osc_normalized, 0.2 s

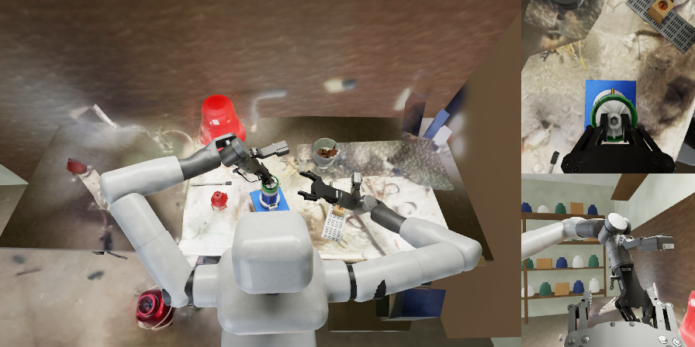R 329 -121 318, 17 89 42, 98 -18 0, 68. L 406 -20 223, 15 -47 -87, -95 -31 1, 18. Camera -124 25 1135, 52 -1 -86, -3 -100 -1

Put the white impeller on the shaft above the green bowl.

[0.000, 0.000, 0.000, 0.000, 0.000, 0.000, -0.88, -0.002, -0.002, -0.032, 0.000, 0.000, 0.000, 1.00]
